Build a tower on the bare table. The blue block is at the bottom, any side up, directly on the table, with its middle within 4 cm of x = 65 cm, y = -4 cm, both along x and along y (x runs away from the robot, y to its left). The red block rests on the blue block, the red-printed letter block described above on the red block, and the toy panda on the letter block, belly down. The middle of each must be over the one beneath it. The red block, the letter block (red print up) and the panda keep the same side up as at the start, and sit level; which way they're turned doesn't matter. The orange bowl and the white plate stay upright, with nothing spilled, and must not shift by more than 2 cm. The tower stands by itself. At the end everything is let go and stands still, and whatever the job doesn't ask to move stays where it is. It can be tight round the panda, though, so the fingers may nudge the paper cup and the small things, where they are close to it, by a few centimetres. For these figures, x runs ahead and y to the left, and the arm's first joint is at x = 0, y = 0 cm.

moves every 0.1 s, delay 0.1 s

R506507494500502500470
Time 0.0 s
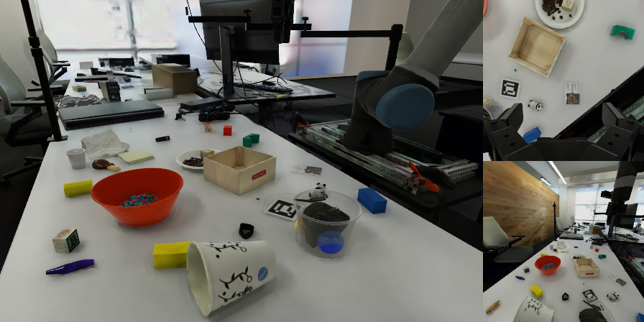C523 R520508445498600498530502595084

R512513487500503500470
R526528474500510500470
R538541462500515499490
R549554450500524499483
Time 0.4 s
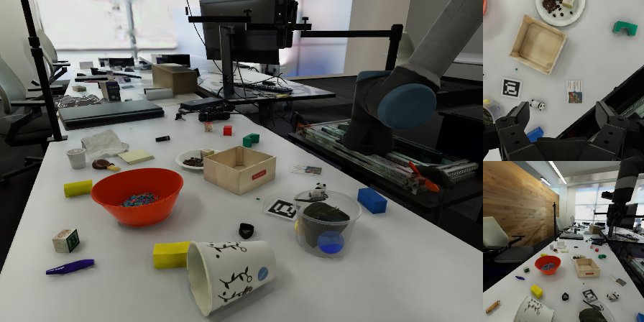C523 R522511442498600498533503594064

R558562443500532499500
R563568438500539498500
R566570436500544498500
R567572435501547498500
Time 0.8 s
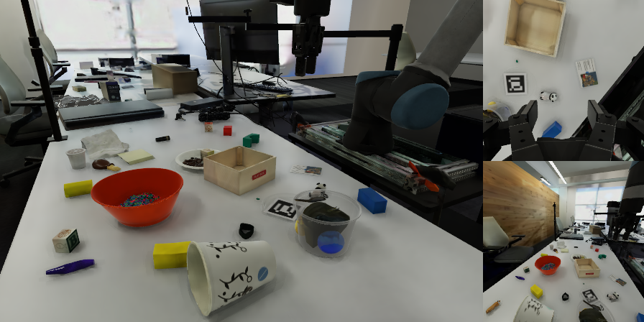C523 R535524429498600498555503584054

R568572435501548498500
R568573435501547498500
R569574436501546498500
R564576441501540498500
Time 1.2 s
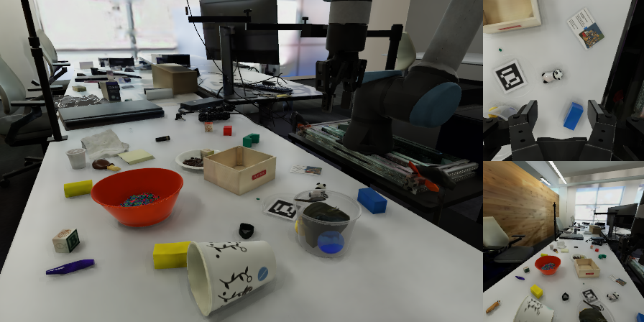C523 R550541413499600499583502556054

R560578446501534499500
R546571461501524499500
R533562474501516499500
R521546486500510499500
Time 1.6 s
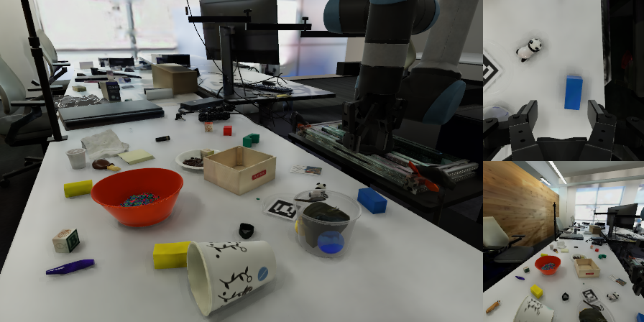C523 R563558399500600500596501529054

R512531494500505499500
R507519499
R505511501
R504507502
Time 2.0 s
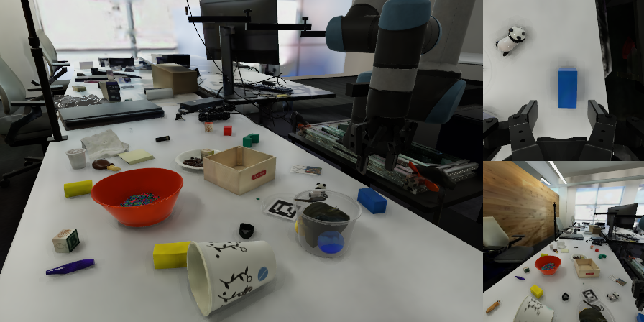C523 R566567396500600499597500524054

R503505502
R503504502
R503503502
R502502501
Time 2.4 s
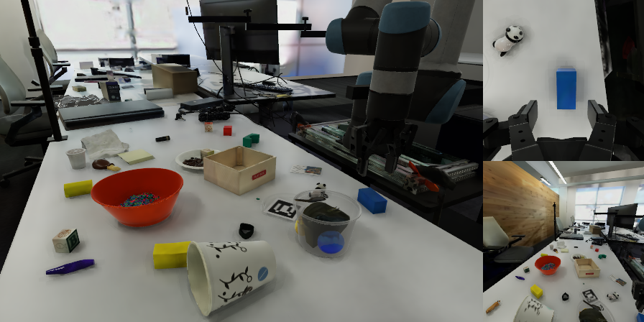C523 R567568396500600499597500523054

hold
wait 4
R500509501
R501519502
R501536503
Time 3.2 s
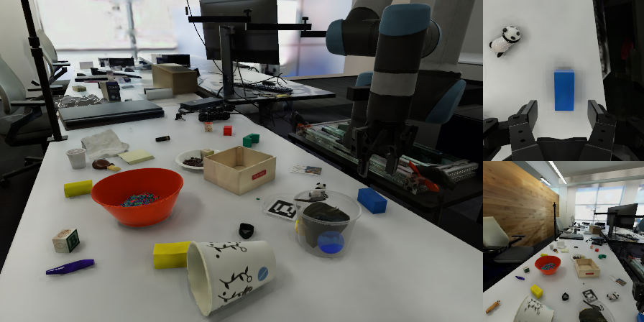C523 R567569397500600500597500523054

R501549504
R501547503
R501541503
R500530502
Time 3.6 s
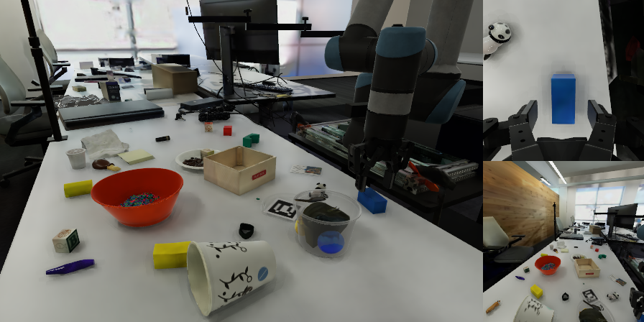C523 R568578397500600500597500523054

R500521502
R500513501
R499509501
R499505500500500500460
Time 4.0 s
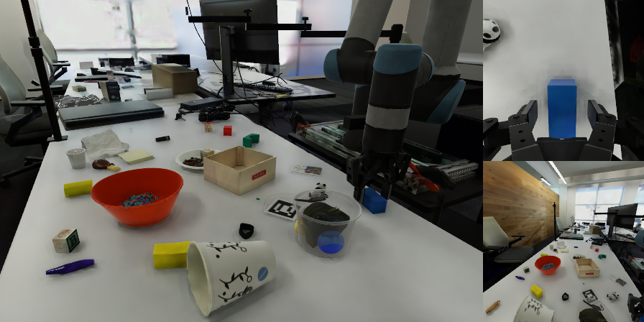C523 R568584397500600500597500523054

R499502500500500500460
R499501500500500500460
hold
R499500500500500501460
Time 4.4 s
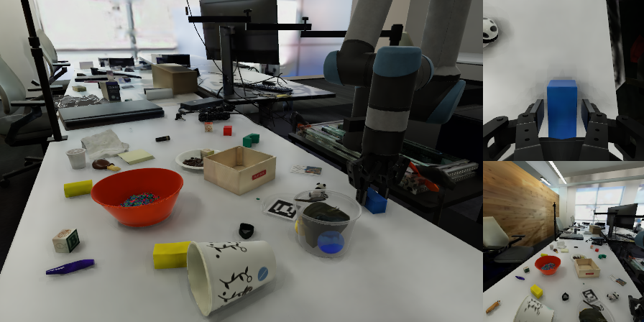C523 R568585397500600500597500523034

R500500500500500501472
R500500501500500500472
R500500501501500500472
R500490501
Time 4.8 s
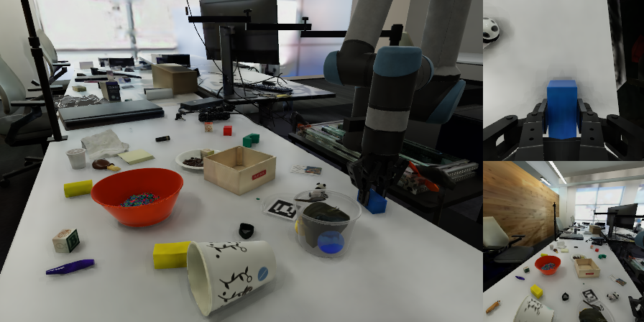C523 R568585397500600499597500523028

R500480501
R498457501500499500490
R495437501500498500490
R476427506499491500490
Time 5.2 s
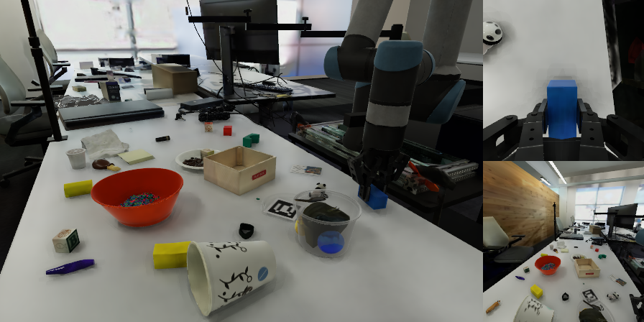C523 R568581398501600500597499524028

R458422511499486501490
R434438519499478501490
R416454524500473501490
R403471529500467500490
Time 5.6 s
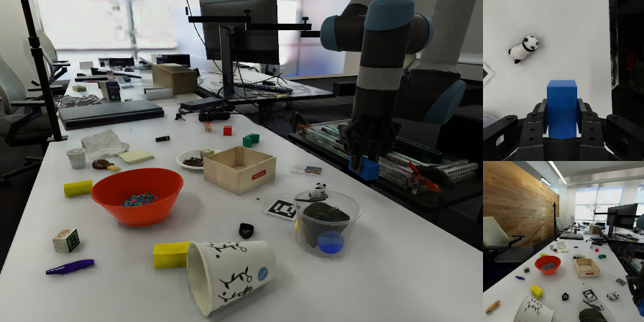C523 R559565400500600500594500534028

R395483531500462500490
R391490533500458500490
R389495534500456500490
R389497534500454500490
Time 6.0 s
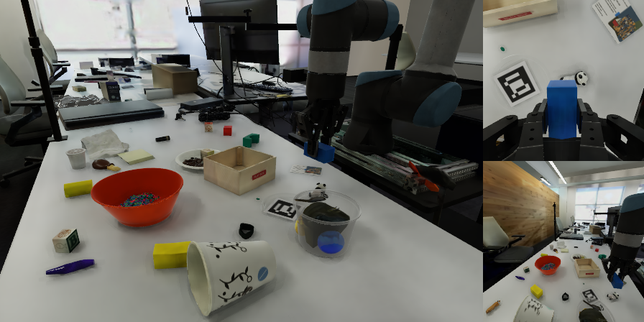C523 R535560407500600500580499560027

R388498534499453500490
R388498534499453501490
R387498534499453501490
R387498534500454501490
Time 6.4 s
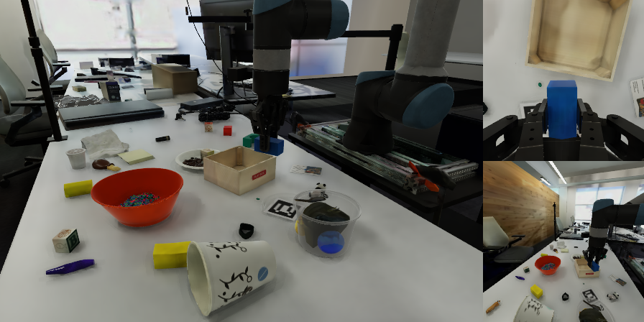C523 R509560415501600500551500586027

R387498534500456501490
R388499534500460500490
R388500534500463500490
R395511532500469500490
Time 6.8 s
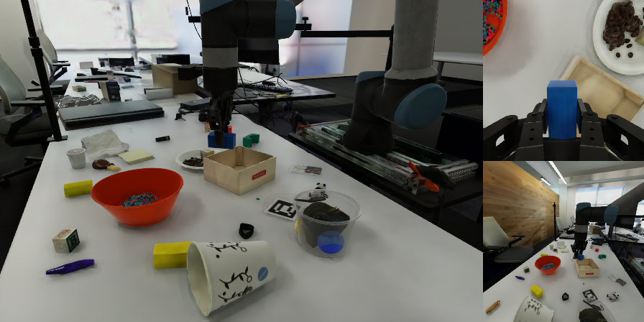C523 R482560422500600500516500599027

R402522530500474500490
R427530522500482500490
R450535516500489500490
R471529509500494500490
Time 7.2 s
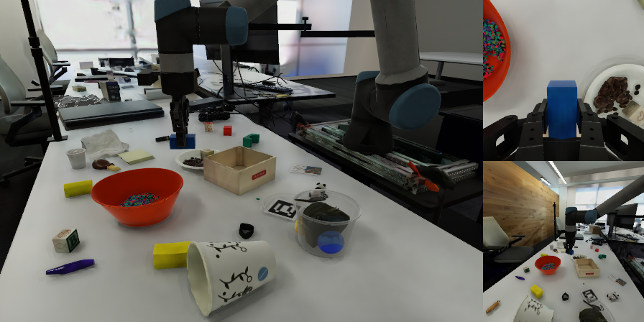C523 R459564429501600500494500600027

R484521505
R491512503
R495505501
R496502501
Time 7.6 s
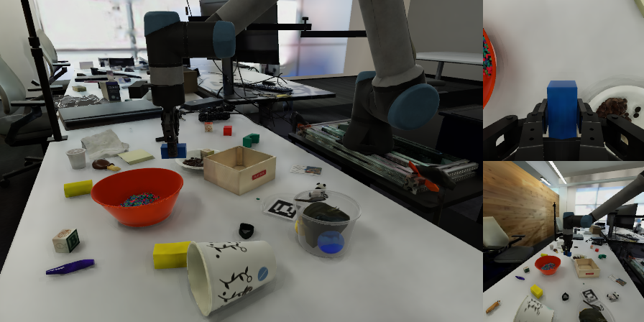C523 R454570431501600500490500599027

R497500501
R498499500
R498498500
hold
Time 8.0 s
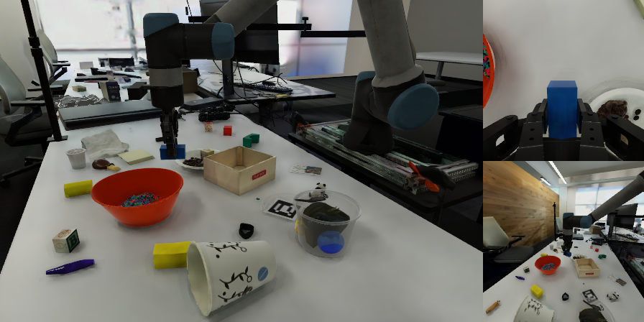C523 R454571431501600500490500599027

hold
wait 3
R494506500
R486511499
R476521498
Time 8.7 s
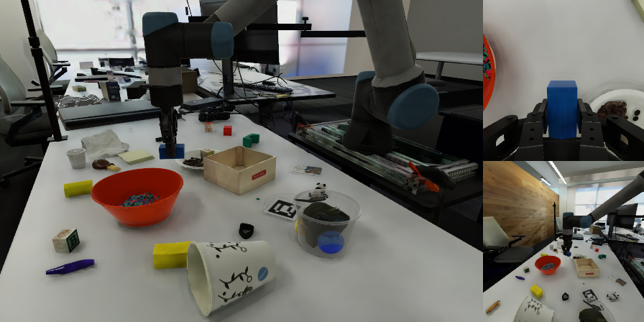C523 R453571431501600500490500599027

R467528497
R470532497
R475534498
R483531498
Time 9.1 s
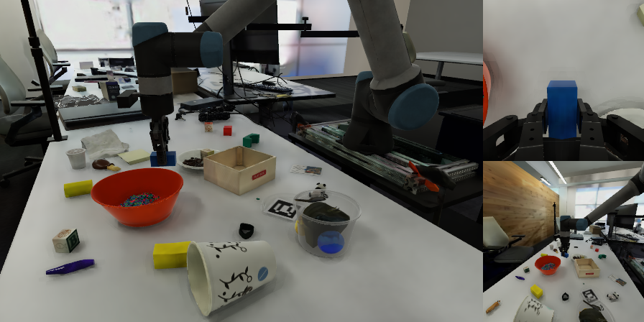C523 R447576430501600500490500599027

R490528499
R495522500
R497517500
R499511500
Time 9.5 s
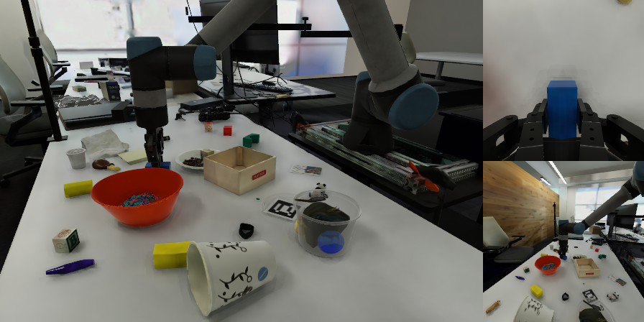C523 R444583430501600500490500599027

R500508500
R500505500500500500519
R501504500500500500519
R501503500500500500519
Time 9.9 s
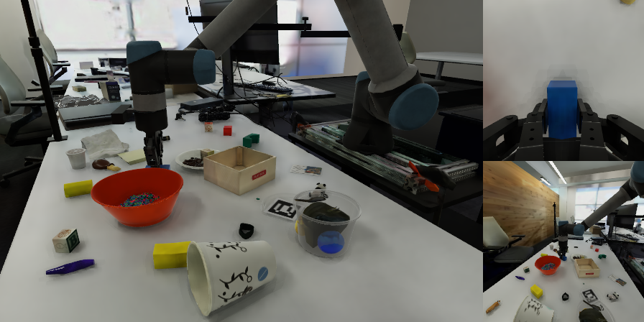C523 R443584430500600500490500599027

R501503500500500500519
R501502500500500500515
R501502500
hold
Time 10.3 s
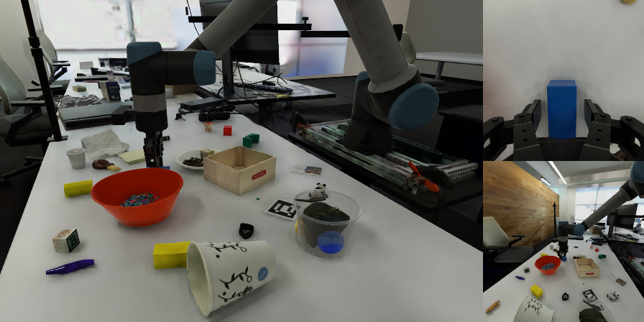C523 R443585430500600500490500599046

hold
R501489500
R500476500
R503452505500500500508
R504429511500500500508
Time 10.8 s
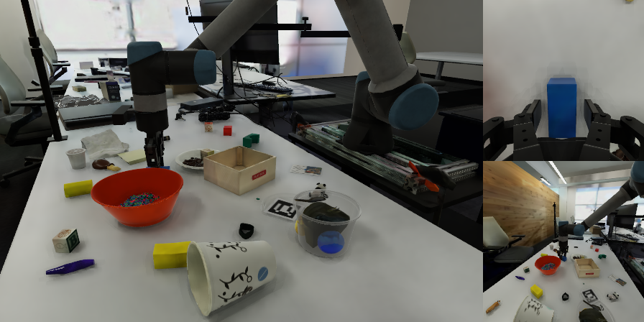C523 R444584430501600500490500599046

R513424534500500501508
R521426555500500501508
R531444577
R539462592
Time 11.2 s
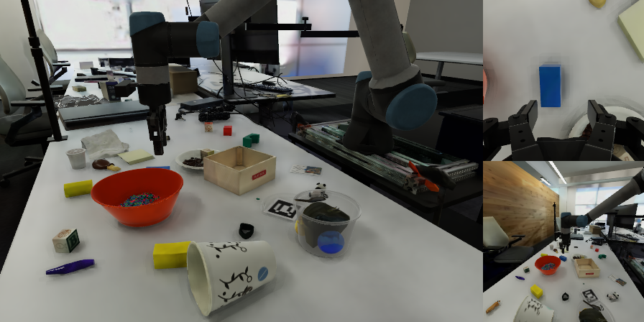C523 R446568437501600500490500599054

R544478602
R547487607
R548492609
R548495610
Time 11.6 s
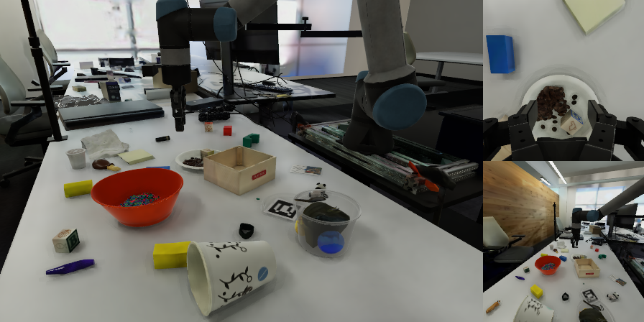C523 R456562460501600500490500599054

R548496610
R548496610
R548497610
R549497611
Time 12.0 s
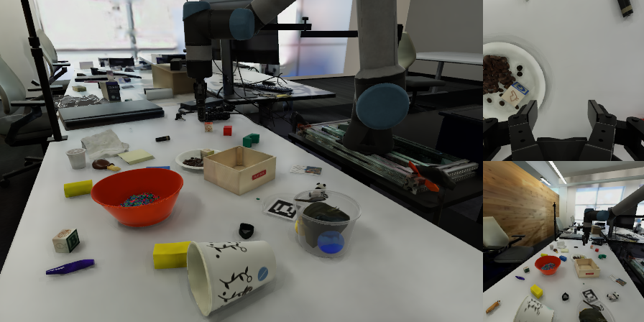C523 R467561487501600500490500599054

R547503607
R545510603
R535519579
R525526557
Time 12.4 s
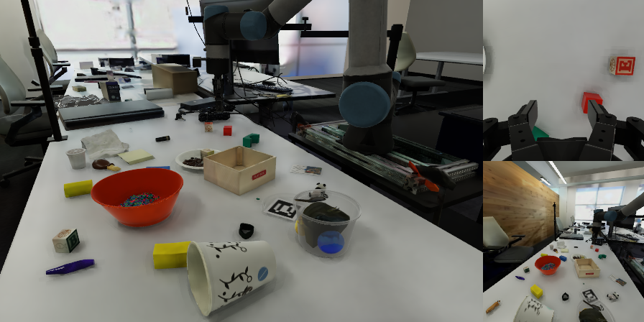C523 R479563513500600500490500599054

R516523534
R509518519
R505511510
R502505505
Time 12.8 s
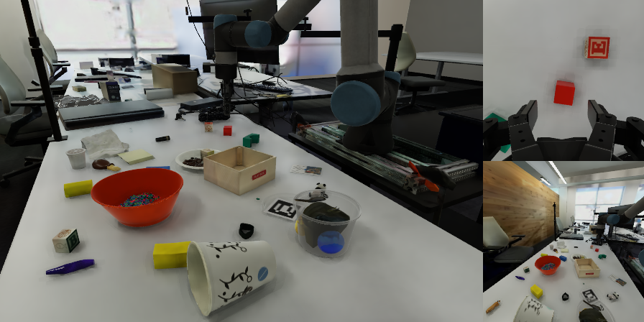C523 R483568523500600500490500599054

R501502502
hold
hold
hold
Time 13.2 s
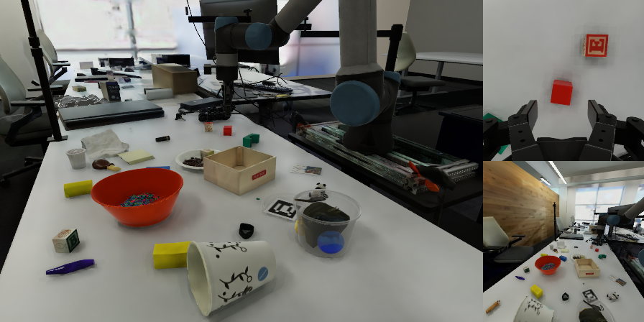C523 R484569524500600500490500599054

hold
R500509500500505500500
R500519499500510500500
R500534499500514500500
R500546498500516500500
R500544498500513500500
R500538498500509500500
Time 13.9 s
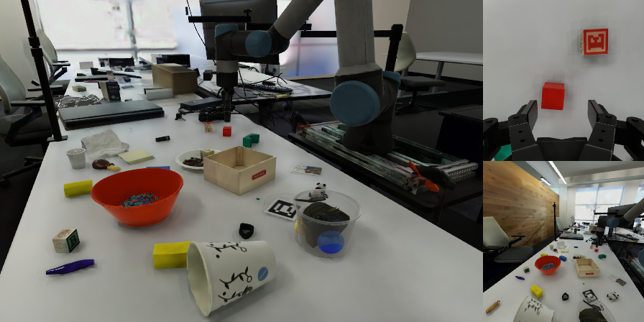C523 R484578524500600500501500600054

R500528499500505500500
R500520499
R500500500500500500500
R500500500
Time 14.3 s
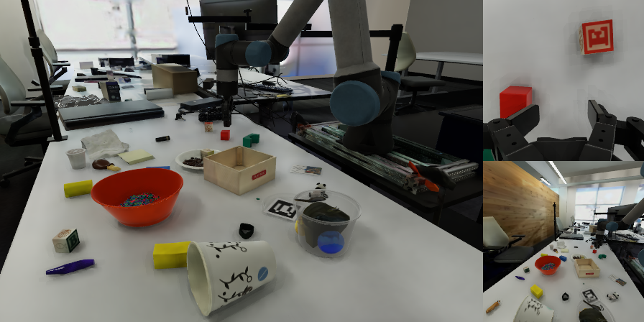C523 R484583524500600500505500600054

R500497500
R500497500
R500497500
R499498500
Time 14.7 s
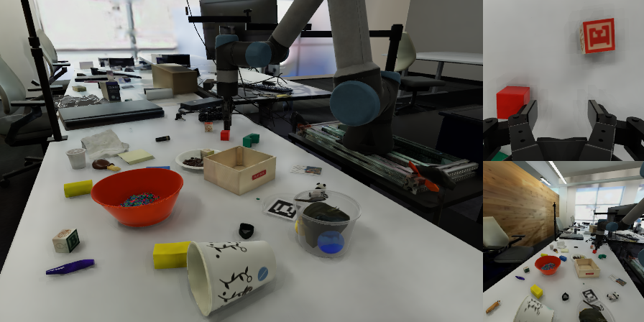C523 R484582524500600500505500600054

R499498500
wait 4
R499489501
R500478501
R497468484500503500500
R495461467500506500500
R494469458500506500500
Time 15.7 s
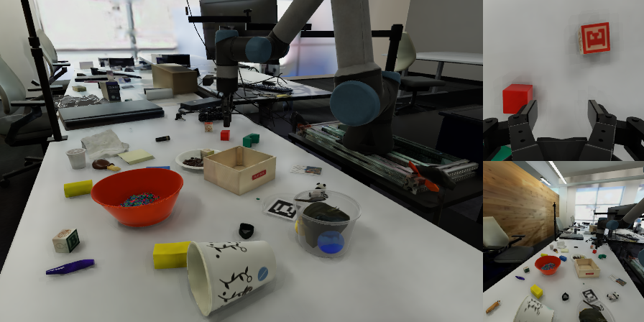C523 R484578523500600500505500600054

R494478453500506500500
R495488463500504500500
R497494473
R499498483
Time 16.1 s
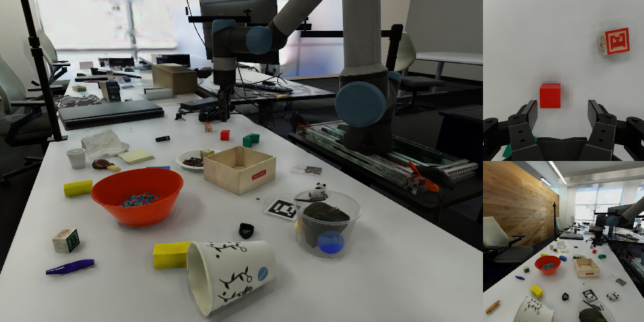C523 R482571514500600500510500599054

R501500490
R501501495
R502502497
R502502498
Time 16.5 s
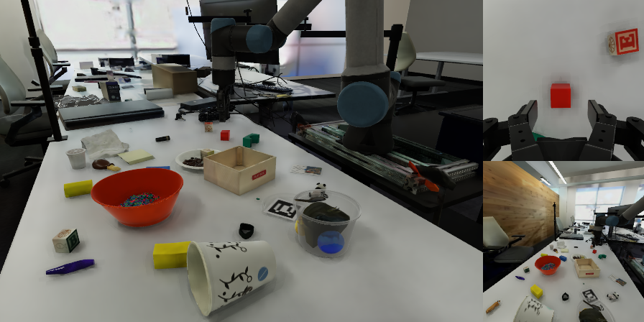C523 R481571511499600500511500599054

R502502499
hold
hold
hold
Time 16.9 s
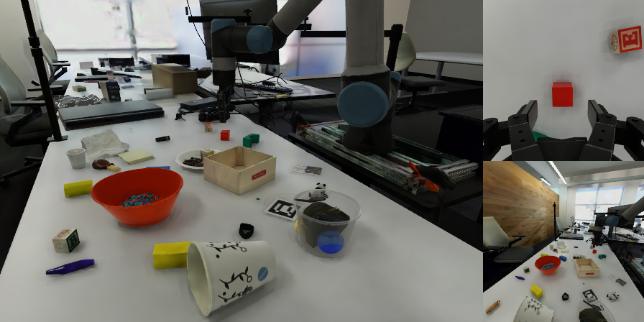C523 R482571510500600500511500599054

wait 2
R499508501
R499516500
R499529500
R500539500
R500538500
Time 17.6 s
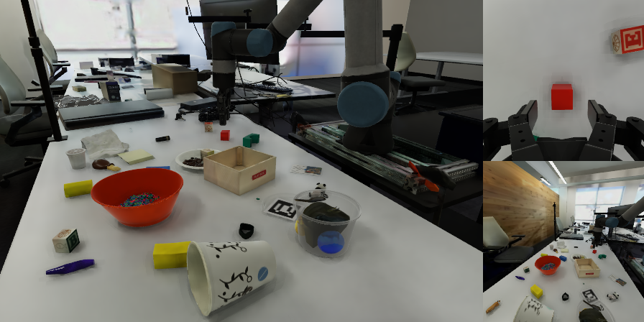C523 R482574510500600500511500599054

R501533499
R501525499
R501518499
R501513499
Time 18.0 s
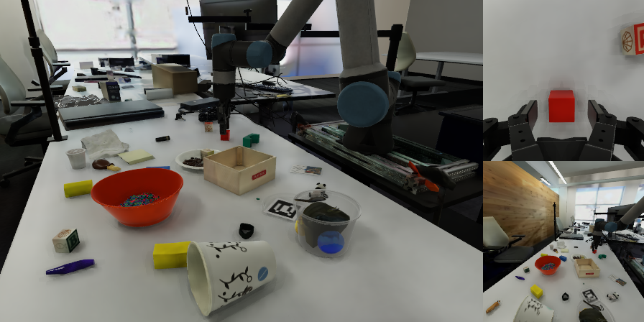C523 R482582510499600500511500599054

R500509499
R500506499500499500460
R500504500500499500460
R500502499500499500460
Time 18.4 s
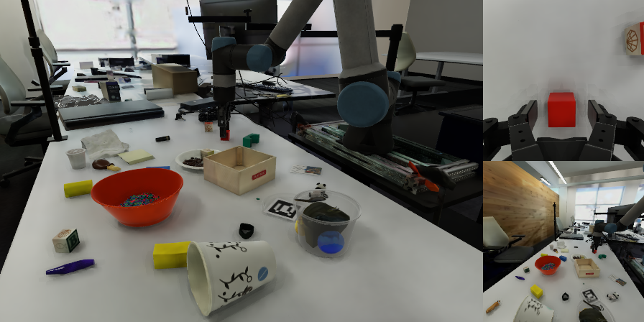C523 R482584510499600500511500599054

R501502499
R501502499500500499460
R501501499500500499472
R501500499499500499473
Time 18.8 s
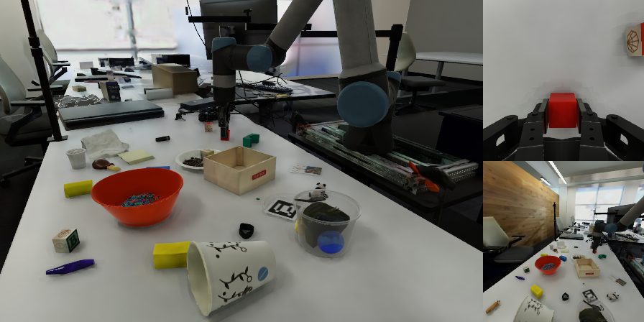C523 R482584510499600501510500599027

R501490499499500499473
R501479499
R499456496
R496436494
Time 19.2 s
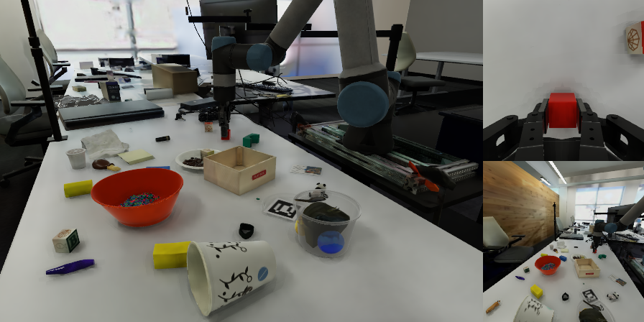C523 R482583510500600500510500599027

R486427475500498501490
R477424456500497501490
R466441433500495501490
R459458416500493501490
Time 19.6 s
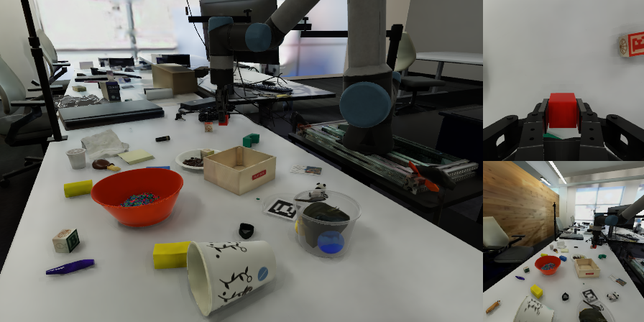C523 R479566503500600500508500600027

R454474404500492501490
R451485398500491501490
R450492394500491500490
R449495393500491500490
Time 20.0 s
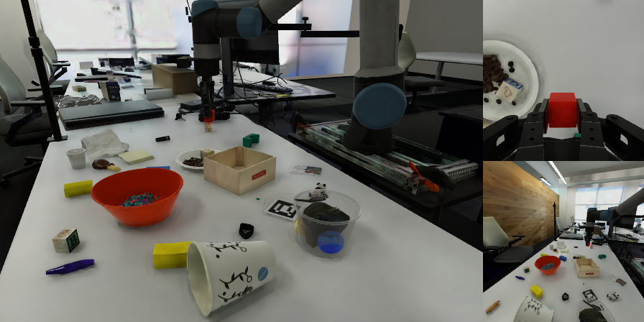C523 R469560484500600500502500600027

R449497392500491500490
R449498392500491500490
R451505396500492500490
R453511400500494500490
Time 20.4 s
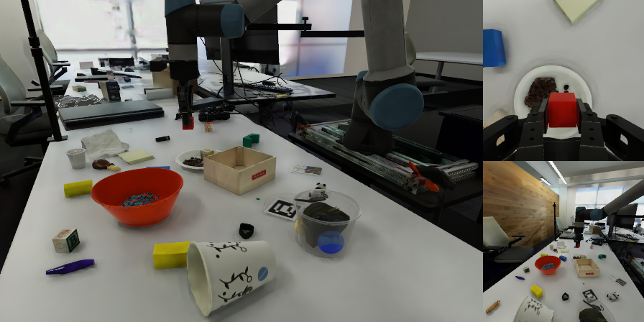C523 R457560458500600500495500600027

R464520423500496500490
R474526444
R484523465
R491518480
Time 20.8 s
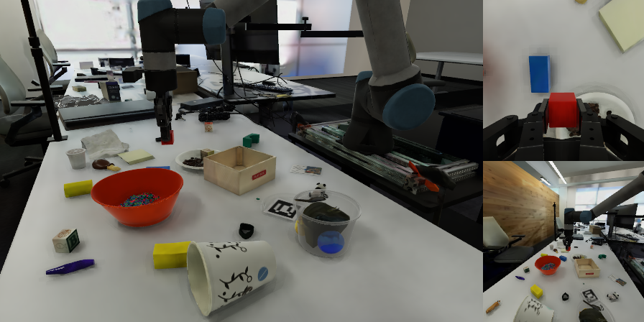C523 R448564439500600500490500600027

R494510490
R496505495
R497502497
R498500498
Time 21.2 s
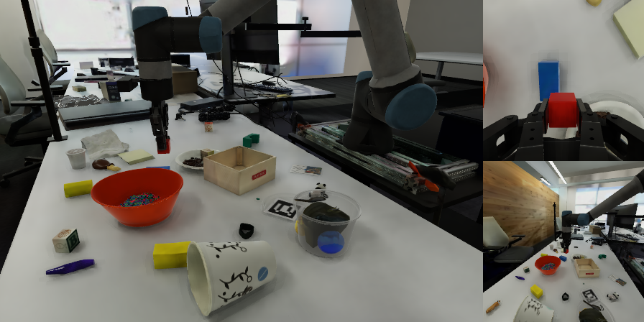C523 R447568435500600500490500600027

R498499499
R498499499
hold
hold
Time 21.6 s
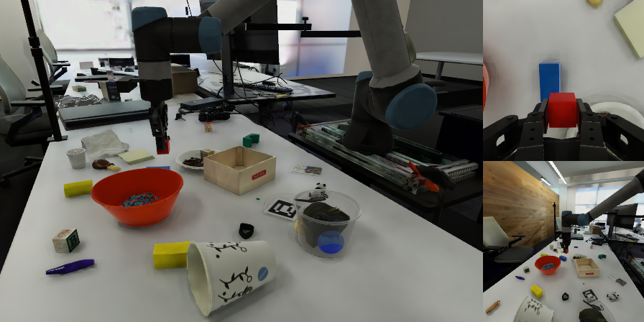C523 R446568435500600500490500600027

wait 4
R497505494
R494510487
R492517484
R491523483
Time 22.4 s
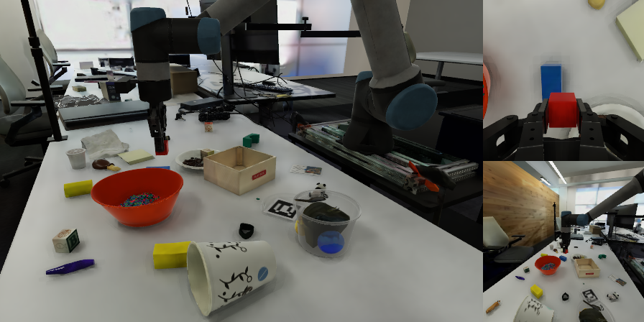C523 R446568434500600500490500600027

R492524486
R494523490
R497519494
R498515497
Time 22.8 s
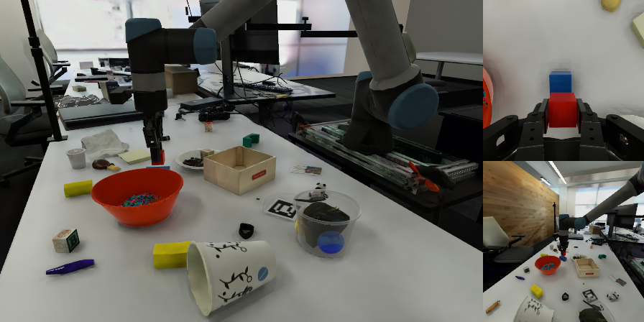C523 R444574430500600500490500600027

R499511499
R500508499
R501505500500500500528
R502503500500500500528
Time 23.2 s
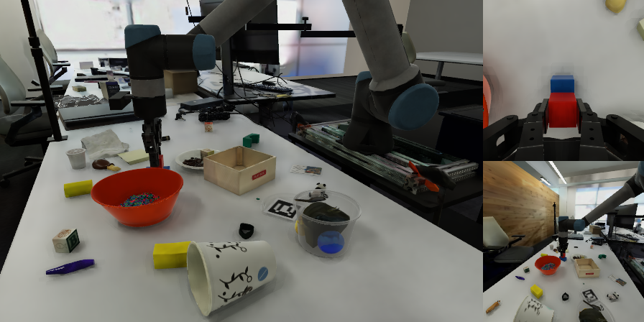C523 R443576430500600500490500600027

R502502500500500500528
R502502500500500500528
R502502500500500500522
R501501500500500500507
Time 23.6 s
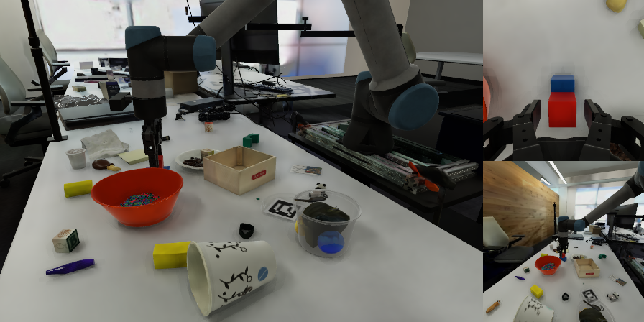C523 R443577430500600500490500600051

hold
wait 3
R500489500
R500478500
R503459514
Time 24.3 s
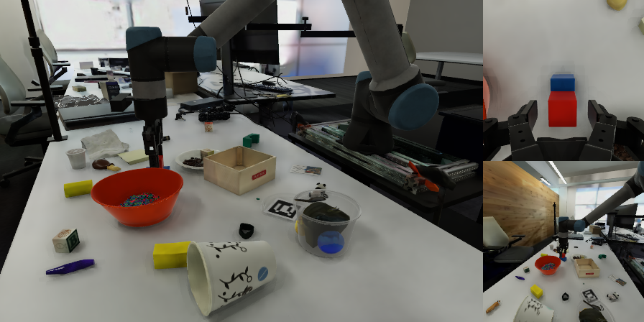C523 R444577430500600500490500600055

R504443527
R509446553
R514454575
R518469593
